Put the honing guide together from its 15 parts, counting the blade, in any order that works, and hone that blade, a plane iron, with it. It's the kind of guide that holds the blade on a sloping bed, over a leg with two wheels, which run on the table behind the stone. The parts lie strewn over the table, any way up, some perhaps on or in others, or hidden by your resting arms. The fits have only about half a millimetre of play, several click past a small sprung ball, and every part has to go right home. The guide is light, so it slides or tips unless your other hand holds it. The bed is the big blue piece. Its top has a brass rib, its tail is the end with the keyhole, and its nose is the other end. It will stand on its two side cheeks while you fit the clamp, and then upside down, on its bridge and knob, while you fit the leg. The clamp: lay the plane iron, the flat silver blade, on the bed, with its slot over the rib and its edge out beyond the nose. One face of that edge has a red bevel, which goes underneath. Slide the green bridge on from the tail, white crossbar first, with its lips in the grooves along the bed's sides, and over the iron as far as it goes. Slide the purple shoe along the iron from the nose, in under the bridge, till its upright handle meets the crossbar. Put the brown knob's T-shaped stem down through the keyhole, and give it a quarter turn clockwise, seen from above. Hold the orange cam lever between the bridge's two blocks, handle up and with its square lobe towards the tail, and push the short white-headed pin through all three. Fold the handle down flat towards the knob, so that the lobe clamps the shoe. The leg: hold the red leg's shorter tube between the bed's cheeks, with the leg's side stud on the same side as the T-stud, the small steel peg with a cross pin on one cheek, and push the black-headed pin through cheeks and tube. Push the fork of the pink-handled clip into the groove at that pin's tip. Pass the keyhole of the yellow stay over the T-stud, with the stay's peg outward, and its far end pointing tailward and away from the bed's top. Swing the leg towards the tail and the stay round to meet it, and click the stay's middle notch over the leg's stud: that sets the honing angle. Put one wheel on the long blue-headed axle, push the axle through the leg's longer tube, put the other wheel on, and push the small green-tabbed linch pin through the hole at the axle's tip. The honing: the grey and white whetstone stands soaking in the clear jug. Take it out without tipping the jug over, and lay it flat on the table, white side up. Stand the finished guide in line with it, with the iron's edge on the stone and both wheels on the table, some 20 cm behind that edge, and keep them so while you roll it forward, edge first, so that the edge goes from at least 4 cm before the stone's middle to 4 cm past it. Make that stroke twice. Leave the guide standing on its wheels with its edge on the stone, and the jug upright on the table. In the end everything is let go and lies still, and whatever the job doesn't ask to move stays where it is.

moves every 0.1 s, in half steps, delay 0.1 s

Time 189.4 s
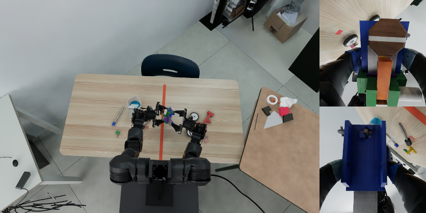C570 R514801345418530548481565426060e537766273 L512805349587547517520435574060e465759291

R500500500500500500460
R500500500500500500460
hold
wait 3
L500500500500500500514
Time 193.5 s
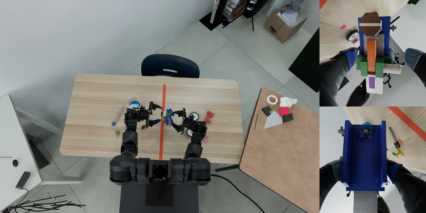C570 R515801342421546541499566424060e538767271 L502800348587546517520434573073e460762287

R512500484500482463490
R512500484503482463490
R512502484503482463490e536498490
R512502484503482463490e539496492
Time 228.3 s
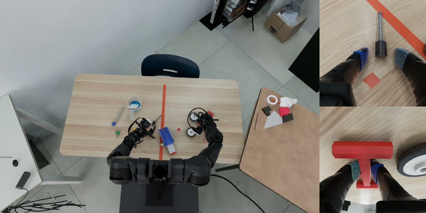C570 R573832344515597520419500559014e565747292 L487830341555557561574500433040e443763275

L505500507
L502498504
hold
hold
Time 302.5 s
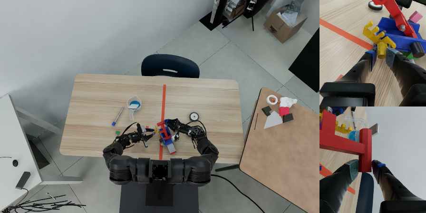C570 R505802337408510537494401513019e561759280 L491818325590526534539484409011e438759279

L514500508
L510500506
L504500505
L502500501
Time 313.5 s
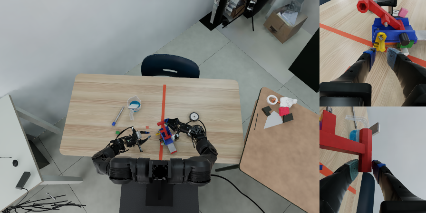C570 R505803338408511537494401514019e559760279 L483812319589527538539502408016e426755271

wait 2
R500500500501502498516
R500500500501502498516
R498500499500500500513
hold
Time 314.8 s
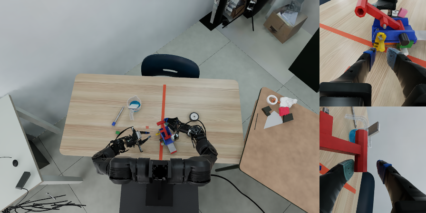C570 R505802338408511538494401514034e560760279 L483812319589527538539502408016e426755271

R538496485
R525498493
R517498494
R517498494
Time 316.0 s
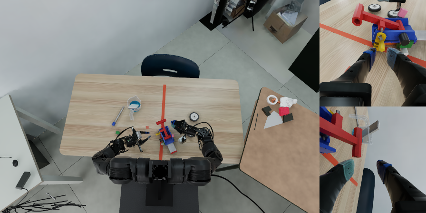C570 R515801333408512537493401514034e564759274 L483812319589527538539502408016e426754271

hold
hold
L505500499496498514519
L510500499495496529519
L511496497494496534509
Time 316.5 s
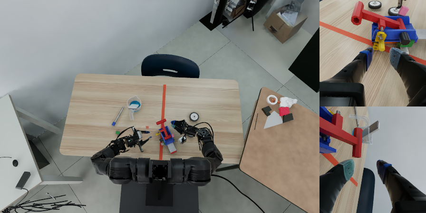C570 R515801333408512537493401514034e564759274 L485812319586533539540503408029e425753270

L507498495495496536500
L507498495495496536500
L509498496494496534500
L509500496494496534500
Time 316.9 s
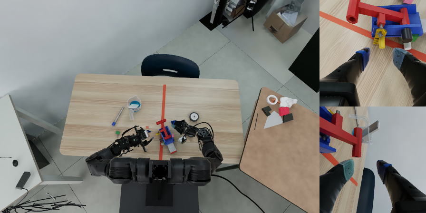C570 R515801333408512537493401514034e564759274 L487812318573556540541511410034e421750268

L511498497494496534500
L514498499494496534500
L517494503494496534500
L523494500495498532500
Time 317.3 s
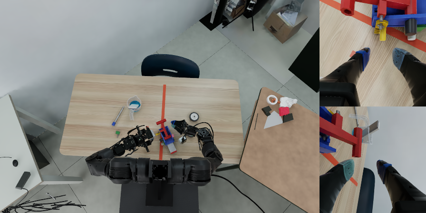C570 R515801333408512537493401514034e564759274 L486814318553575539542517411034e421750269

L526492503498498531500
L521492503499500518500
L520490505
L509496505
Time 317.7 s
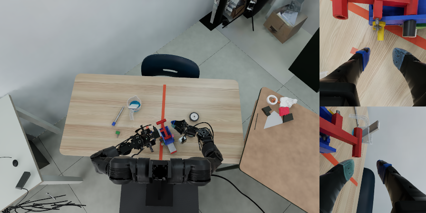C570 R515801333408512537493401514034e564759274 L489813317539584538540521411034e425753272

L503500502
L503500502
L503498502
L503498502
hold
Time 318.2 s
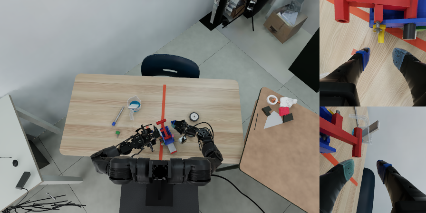C570 R515801333408512537493401514034e564759274 L489813318539584538540522411034e425753272

hold
hold
hold
L502506501
L503512502
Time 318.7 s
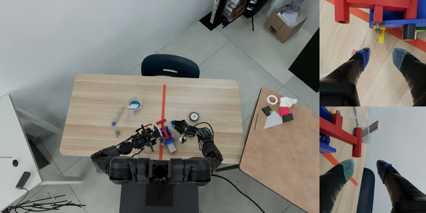C570 R515801333408512537493401514034e564759274 L490813318539584538540522411034e426754273

L504514505
L506514506
L506514506
L507514504
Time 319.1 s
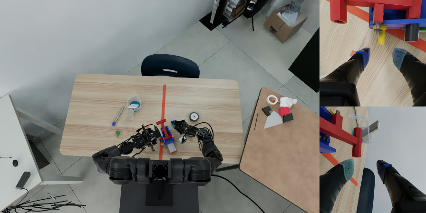C570 R515801333408512537493401514034e564759274 L490815318538584538540522411034e427755273

L507512504
L507512504500502500500
L505508503
L504508505
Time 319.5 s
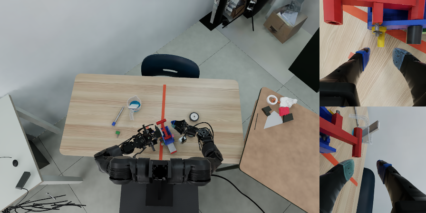C570 R515801333408512537493401514034e564759274 L491818319538585538540522411034e429756274

L506510506
L506512506
L509512505
L509512505
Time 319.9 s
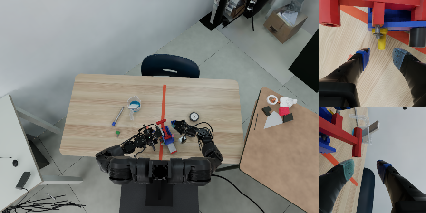C570 R515801333408512537493401514034e564759274 L492820320538585538540522411034e430757274

L509514505
L509512505
L509512505
L507508504
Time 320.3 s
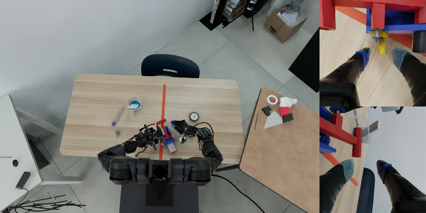C570 R515801333408512537493401514034e564759274 L493823321538585538540522411034e432758275

L503502502
hold
hold
hold
L502500501500502500466
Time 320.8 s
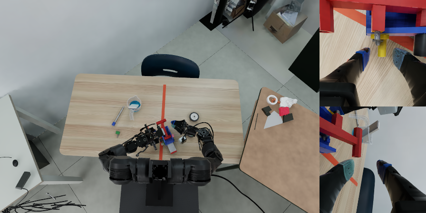C570 R515801333408512537493401514034e564759274 L493823321538585538540522411034e433758275

L502500501500500500466
L500500500500500500481
L500500500500500500490
L500500500500500500490
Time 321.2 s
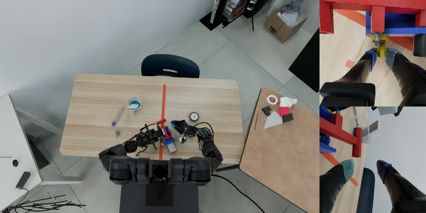C570 R515801333408512537493401514034e564759274 L494823321538584537539522411011e433758276

L500500500500500500490
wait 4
L497502498489500496490
L495502497477498491490
L495500497472498489490
L497500498472500489490
L497498498472500489490
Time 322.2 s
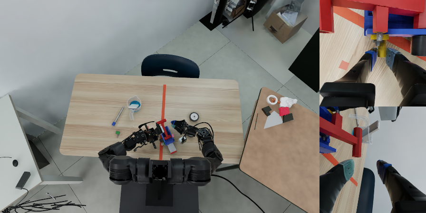C570 R515801333408512537493401514034e564759274 L494823321545586524540505408011e433758277

L496498500473498491490
L497498498473498491490
L497500498473500491490
L496500500484500495490
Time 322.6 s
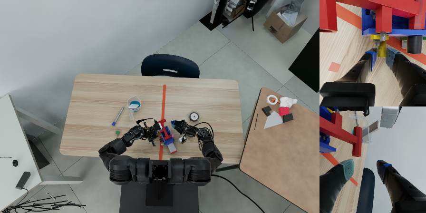C570 R515801333408512537493401514034e564759274 L494823319552585507539483409011e434757280

L496500502
L497502501
L497502501
hold
L496502500
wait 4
L502500501500500500514
L503496502501498498500
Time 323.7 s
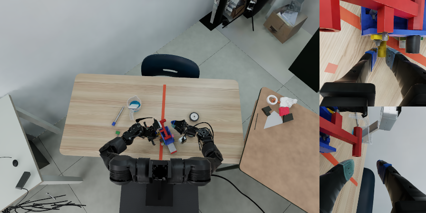C570 R515801333408512537493401514034e564759274 L494823319553585503539479410012e435757282

L503496502
L505496503500500496491
L505496503515500502490
L505496503529500510494
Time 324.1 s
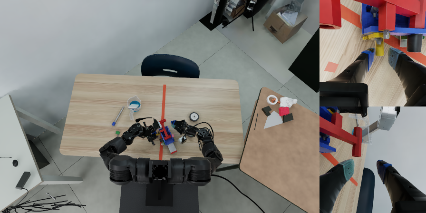C570 R515801333408512537493401514034e564759274 L494823320552585505540481410017e434757281

L507494495533502510500
L504500489531502511500
L503502488530502512500
L504500489530502512500
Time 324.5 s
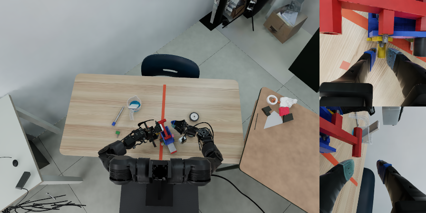C570 R515801333408512537493401514034e564759274 L494822322543586526541507409014e433757278

L506500490531502511500
L506500490531502511500
L507500488531504511500
L510500487531504511500
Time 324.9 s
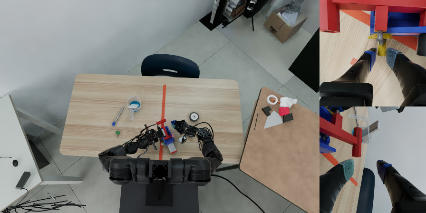C570 R515801333408512537493401514034e564759274 L493822322534582546539533414014e433758274

L511500488531502511500
L513498489529502510500
L513500489515502506500e516514472
L510502490e510510478
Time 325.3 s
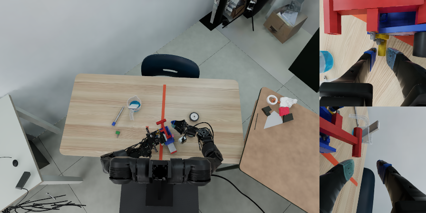C570 R515801333408512537493401514034e564759274 L493822322528573563534554423014e435760271

L509500492
L508500493
L506498497
L506498497
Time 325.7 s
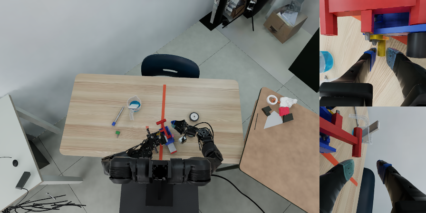C570 R515801333408512537493401514034e564759274 L494822321527573563534554423014e436761269

L505498499
L504498500
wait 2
L500500500501502498486
L500500500501500498486
L500500500500500500489
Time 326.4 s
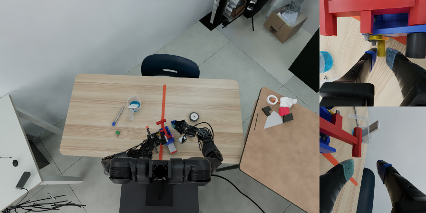C570 R515801333408512537493401514034e564759274 L494822321527572563534554423012e436761269

L498500499500500500489
L498500499500500500489
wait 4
L501498498488500493490
L501496498475500488490
L500496500469502487490
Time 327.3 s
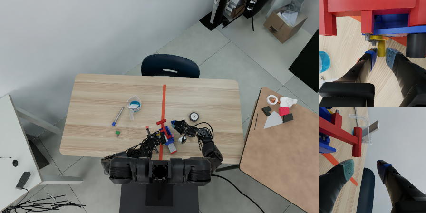C570 R515801333408512537493401514034e564759274 L494822321529575559536548420012e435761269

L500496500469502487490
L501494503471500486490
L501494503470500488490
L499494502469502487490
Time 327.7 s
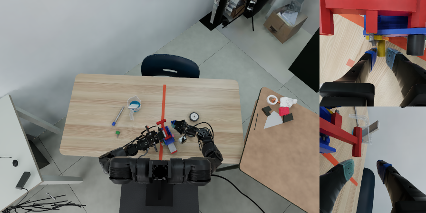C570 R515801333408512537493401514034e564759274 L495822319538583540539525412012e433759272

L500492504469500487490
L496494507470498488490
L496494507470500488490
L496494507472500489490
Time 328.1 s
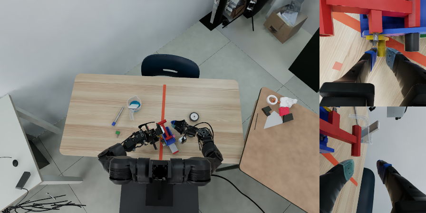C570 R515801333408512537493401514034e564759274 L496821318548585519539498408012e433758275

L495494509472498489490
L496496511484498495490
L496498511
L498498511
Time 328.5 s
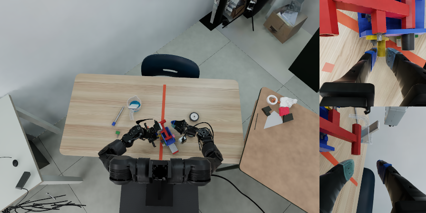C570 R515801333408512537493401514034e564759274 L496820317554584505538481410012e434758278

L498498508
L498498508
L498498508
L498498508
L499498506
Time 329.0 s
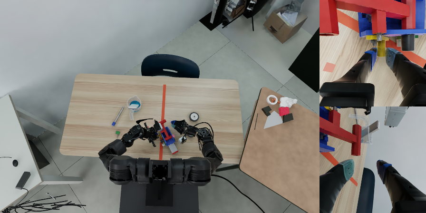C570 R515801333408512537493401514034e564759274 L495820318553584505538481410012e434758278

L500500504
hold
hold
hold
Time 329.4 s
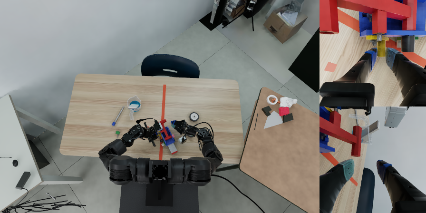C570 R515801333408512537493401514034e564759274 L495820318553585505539482410012e434758279

L495498497
L490498494
L487498490
L489500491
L490498490
L490494490
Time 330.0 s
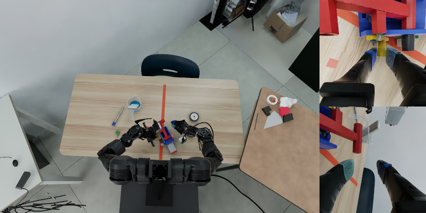C570 R515801333408512537493401514034e564759274 L493820318552585506539482410012e432757278

L490494490
L490494490
L489494487e483486502
L491496488497500501490e485486503
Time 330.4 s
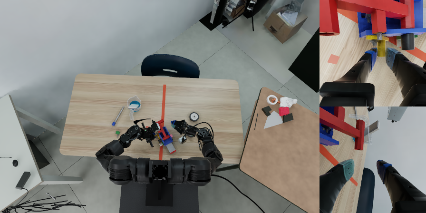C570 R515801333408512537493401514034e564759274 L491819317552585507540483410012e431756277

L493498492
L500496496
L501496494
L501498494
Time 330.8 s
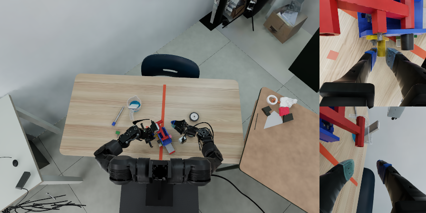C570 R515801333408512537493401514034e564759274 L490819316551586506540483410012e429755277

L500498496
L502498497
hold
hold
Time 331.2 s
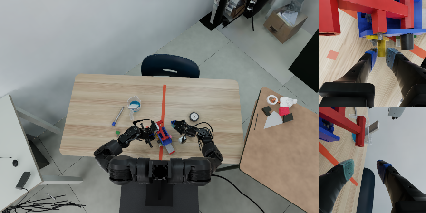C570 R515801333408512537493401514034e564759274 L490818316551585506540482410012e429755277

hold
hold
L501502498
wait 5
L500500500490500494490
L501498503479500488490
L499498506486498492490
L502494513
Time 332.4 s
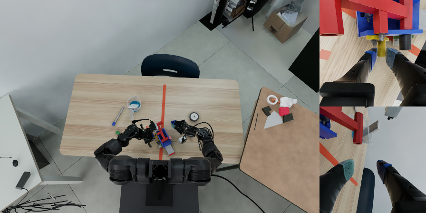C570 R515801333408512537493401514034e564759274 L489819315555583498538473412012e429754278

L504494509
L504496509
L503496506
L503494506
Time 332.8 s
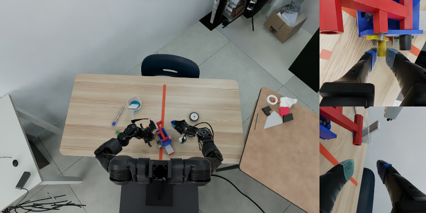C570 R515801333408512537493401514034e564759274 L490819315556583498539472412012e430754279

L501496505
L502498504
hold
hold
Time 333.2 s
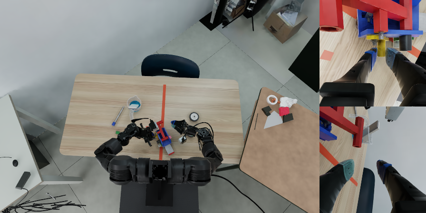C570 R515801333408512537493401514034e564759274 L490819316556583498539472412012e430754279

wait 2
L495500497499498502490
L491500492
L486500488499496502490
L487502490
L485502489
